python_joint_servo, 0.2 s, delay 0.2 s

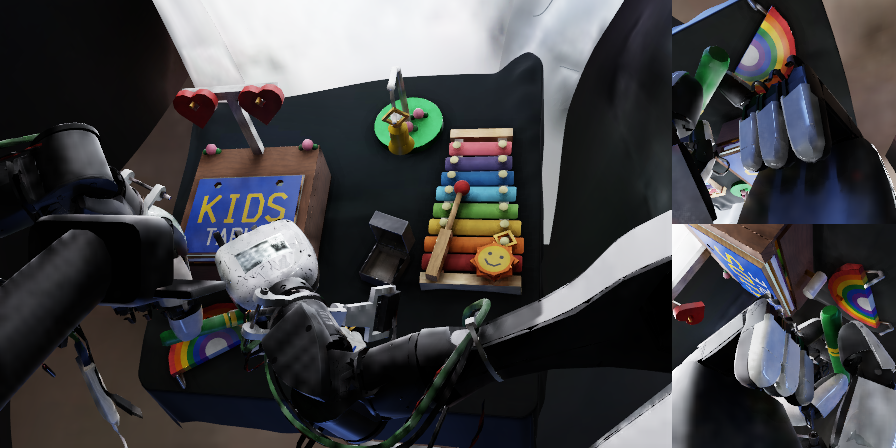R joints -35 -84 33 62 63 -124, 301 92 86, -1 55 -83, -89 -38 -24, 15, tips 14 88 73, 13 47 77, 17 73 10, 36 72 1, 51 71 -11. L joints 6 -55 43 22 87 -19, 271 150 105, -25 -70 -67, 46 52 -72, 14, tips 39 -90 71, 37 -49 73, 22 -73 14, 35 -72 0, 48 -70 -14. Camera -5 -194 724, 53 26 -80, 14 -97 -22
right.servo_j([-0.611, -1.463, 0.576, 1.075, 1.099, -2.167])
right.gripper.move(0.015)
right.move_thumb(0.014, 0.088, 0.073)
right.move_index(0.013, 0.047, 0.077)
right.move_middle(0.017, 0.073, 0.010)
right.move_ring(0.036, 0.072, 0.001)
right.move_little(0.051, 0.071, -0.011)
left.servo_j([0.112, -0.960, 0.755, 0.376, 1.525, -0.325])
left.gripper.move(0.014)
left.move_thumb(0.039, -0.090, 0.071)
left.move_index(0.037, -0.049, 0.073)
left.move_middle(0.022, -0.073, 0.014)
left.move_ring(0.035, -0.072, 0.000)
left.move_little(0.048, -0.070, -0.014)

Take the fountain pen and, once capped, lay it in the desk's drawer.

right.servo_j([-0.586, -1.459, 0.574, 1.082, 1.046, -2.292])
right.gripper.move(0.000)
left.servo_j([0.113, -0.952, 0.749, 0.380, 1.501, -0.322])
left.gripper.move(0.000)
left.move_thumb(0.039, -0.091, 0.071)
